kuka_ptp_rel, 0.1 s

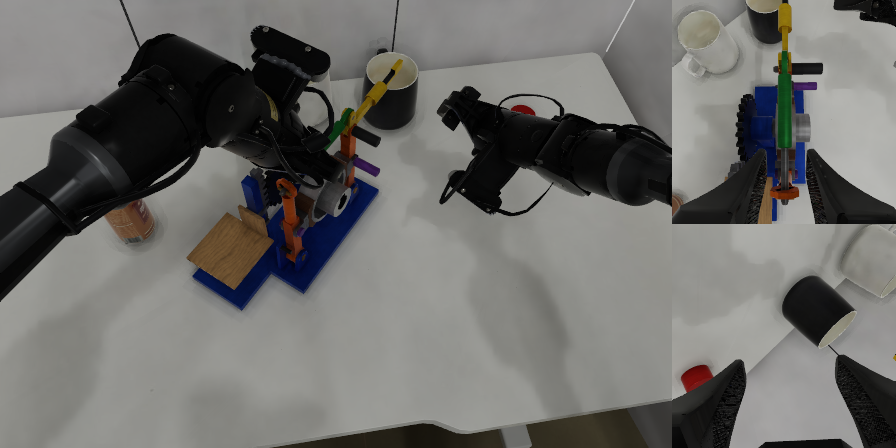R joints 9 108 -63 -47 -5 -89, 495 -202 124, 75 20 -63, 28 77 58, 69. L joints -38 104 -95 2 54 1, 384 25 227, 40 -30 -87, -62 -79 -1, 29. Camera 24 15 687, 50 -4 -86, -8 -100 0

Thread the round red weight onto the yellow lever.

R: PTP_REL {A1 -0.12, A2 1.26, A3 -1.65, A4 -1.70, A5 2.42, A6 0.28}
R: GRIP(70.3)
L: GRIP(29.2)
